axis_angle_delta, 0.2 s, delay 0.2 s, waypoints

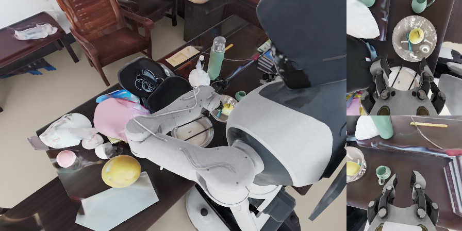R 230 -480 133, 86 14 -50, 17 -99 0, 35. L 284 -118 162, 10 -57 -82, -98 -18 0, 80. Camera 15 410 982, 38 -33 -87, -65 -76 0

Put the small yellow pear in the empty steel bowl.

done
